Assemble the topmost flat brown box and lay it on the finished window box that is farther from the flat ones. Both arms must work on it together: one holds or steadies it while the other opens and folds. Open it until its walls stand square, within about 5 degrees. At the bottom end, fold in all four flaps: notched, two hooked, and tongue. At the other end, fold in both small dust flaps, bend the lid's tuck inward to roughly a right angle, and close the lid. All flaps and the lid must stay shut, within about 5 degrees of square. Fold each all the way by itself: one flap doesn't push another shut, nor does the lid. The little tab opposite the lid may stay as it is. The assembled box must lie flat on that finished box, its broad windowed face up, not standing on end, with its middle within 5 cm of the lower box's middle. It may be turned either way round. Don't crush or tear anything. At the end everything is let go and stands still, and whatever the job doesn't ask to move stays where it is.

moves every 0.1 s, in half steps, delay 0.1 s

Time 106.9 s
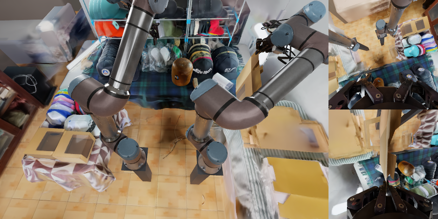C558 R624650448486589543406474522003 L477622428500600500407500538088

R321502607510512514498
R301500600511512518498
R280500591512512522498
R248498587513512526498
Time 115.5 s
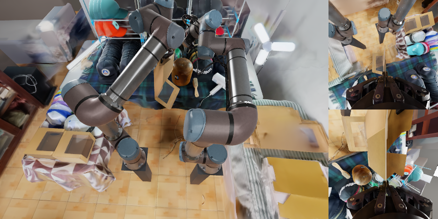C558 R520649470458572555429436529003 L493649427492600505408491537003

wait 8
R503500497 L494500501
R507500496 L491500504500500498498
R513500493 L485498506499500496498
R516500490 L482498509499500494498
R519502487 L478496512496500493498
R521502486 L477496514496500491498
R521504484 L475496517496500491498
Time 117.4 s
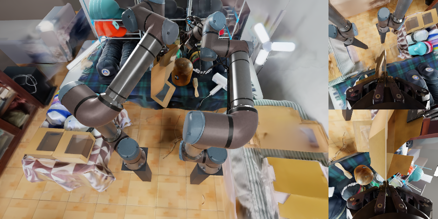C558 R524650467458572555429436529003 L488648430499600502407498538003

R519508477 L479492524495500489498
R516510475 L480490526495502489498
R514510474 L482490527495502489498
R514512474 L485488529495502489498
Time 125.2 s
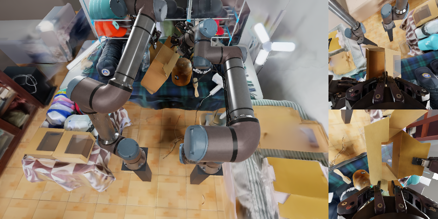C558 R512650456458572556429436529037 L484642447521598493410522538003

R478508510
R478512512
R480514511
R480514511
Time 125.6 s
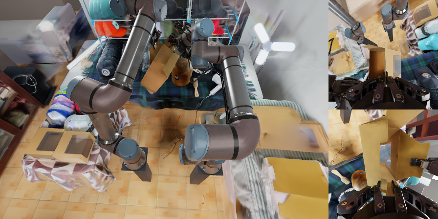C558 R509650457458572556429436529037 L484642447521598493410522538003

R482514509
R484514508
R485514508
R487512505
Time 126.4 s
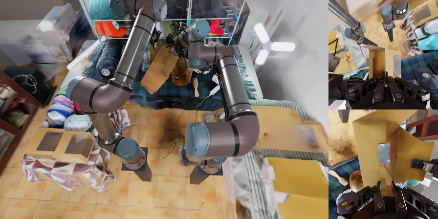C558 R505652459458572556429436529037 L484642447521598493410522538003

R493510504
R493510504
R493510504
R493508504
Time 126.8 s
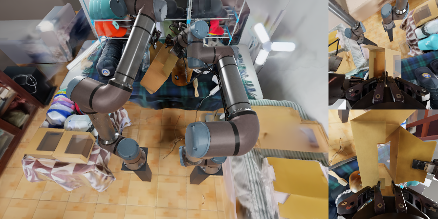C558 R505653459458572556429436529037 L484642447521598493410522538003

R493508504
R493508504
R493508504
R493508504
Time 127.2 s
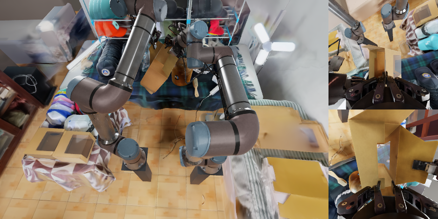C558 R504654459458572556429436529037 L484642447521598493410522538003

R493508504
R493508504
R495508503
R497506503
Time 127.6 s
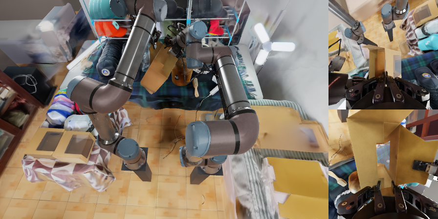C558 R503654460458572556429436529037 L484642447521598493410522538003

R499506502
R498506500
R500504500
hold
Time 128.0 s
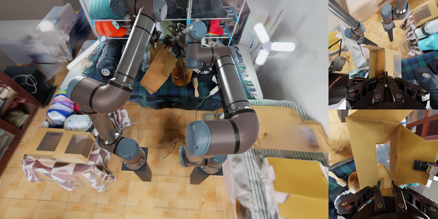C558 R503655460458572556429436529037 L484642447521598493410522538003

hold
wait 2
R513474495
R526446487
R550430479500500500482
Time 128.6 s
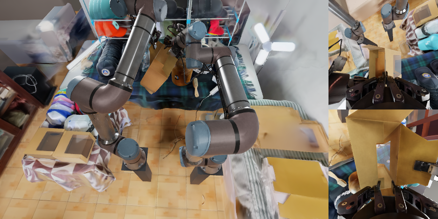C558 R504654460458572555429436529037 L484642447521598493410522538003

R569418470502500501482
R584420466502500501464
R594422464502500501464
R578438482502500500471
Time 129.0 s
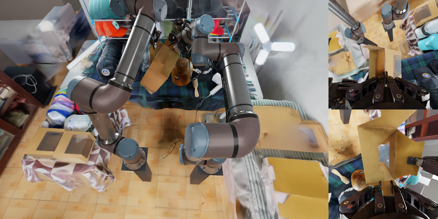C558 R512645457458572555429436529018 L484642447521598493410522538003

R558456502500500500482
R540472521500500500489
R527482532
R520490536
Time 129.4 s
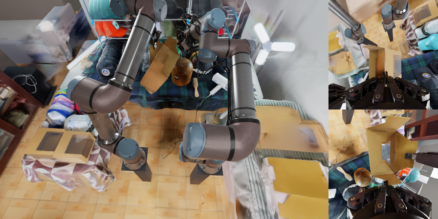C558 R519640457458572555429436529001 L484642447521598493410522538003

R516492539
R515494542
R513494544
R514494546
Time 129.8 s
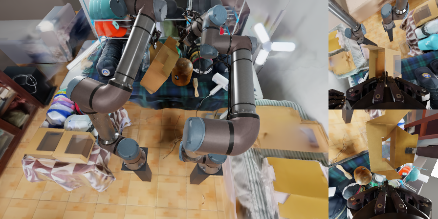C558 R521640462458572555429436530001 L484642447521598493410522538003

R512494540
R500500533
R486506526
R474512521
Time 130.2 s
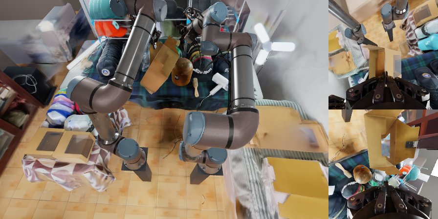C558 R522640466458572555429436530001 L484642447521598493410522538003

R466514519
R461516516
R464514513
R467512500
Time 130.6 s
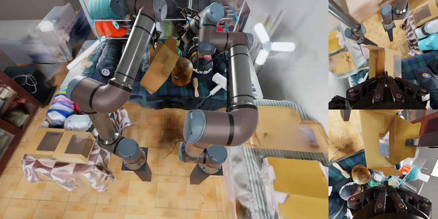C558 R518642469458572556429436529001 L484642447521598493410522538003

R469506485
R473502474
R474498463
R479494468
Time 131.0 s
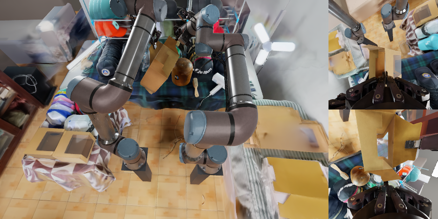C558 R514643467458572555429436530001 L484642447521598493410522538003

R481498466
R480502464
R478506462
R477508458
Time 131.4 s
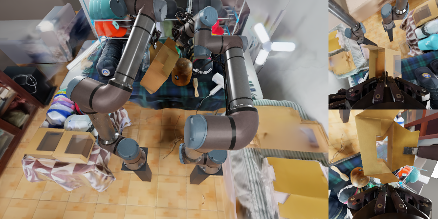C558 R512643463458572555429436530001 L484642447521598493410522538003

R481508466
R479510466
R479514468
R477516467
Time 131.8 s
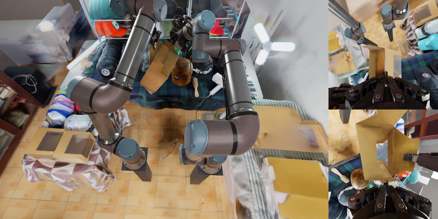C558 R509645459458572555429436530001 L484642447521598493410522538003

R475520467
R478518470
R476520471
R475524473
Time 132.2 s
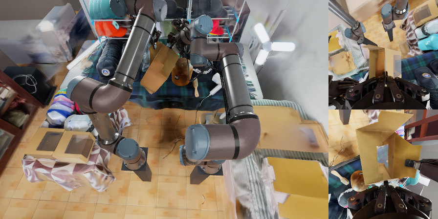C558 R507647455458572555429436530001 L484642447521598493410522538003

R475526473
R473528476
R479522481
R480524486
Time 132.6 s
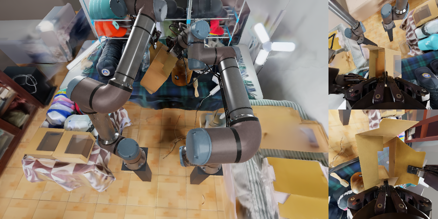C558 R504651452458572555429436530001 L484642447521598493410522538003

R479528491
R478532495
R481530497
R485522500
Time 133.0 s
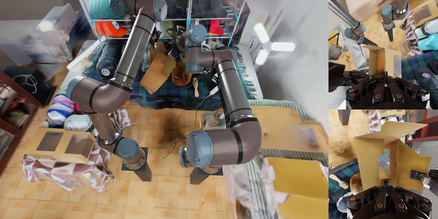C558 R501654451458572556429436529001 L484642447521598493410522538003

R492514500
R496508499
R498504500
R507484496
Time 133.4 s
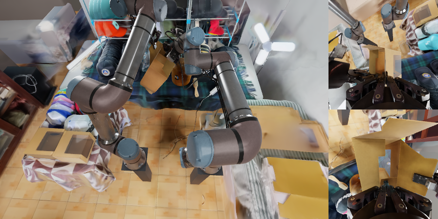C558 R500656451458572555429436529001 L484642447521598493410522538003

R516464492
R518460481
R517454471
R513460464
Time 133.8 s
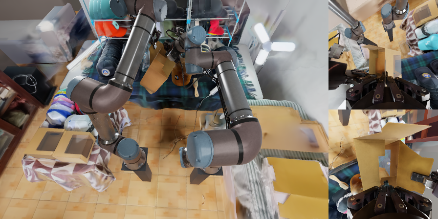C558 R502653450458572555429436530001 L484642447521598493410522538003

R511466460
R510468456
R508470457
R507472455
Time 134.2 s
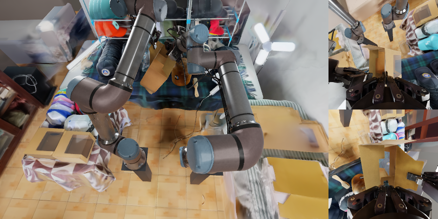C558 R503649445458572555429436530001 L484642447521598493410522538003

R508474457
R508476457
R508476457
R508476457
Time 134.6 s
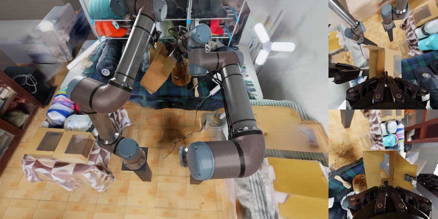C558 R504647440458572555429436529001 L484642447521598493410522538003

R508474457
R510474456
R509474454
R509474454
